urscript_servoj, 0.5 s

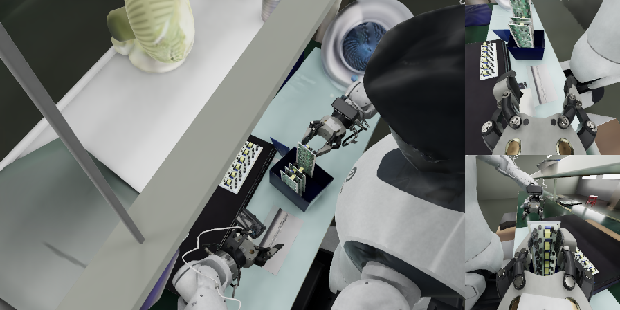R joints -90 3 46 -122 -54 -20 -50, 244 -148 263, 28 96 7, 96 -28 0, 44. L joints 19 -26 8 -107 57 -50 21, 246 93 182, -28 -88 -39, -96 28 6, 88. Camera 169 409 1187, 23 -42 -88, -87 -49 0
servoj([-1.5697, 0.0610, 0.7952, -2.1359, -0.9372, -0.3569, -0.8773]) # right
rq_move(161) # right
servoj([0.3319, -0.4452, 0.1472, -1.8610, 1.0008, -0.8705, 0.3673]) # left
rq_move(69) # left

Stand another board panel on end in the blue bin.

servoj([-1.5908, -0.0963, 0.7828, -1.9940, -1.0562, -0.3942, -0.8920]) # right
rq_move(255) # right
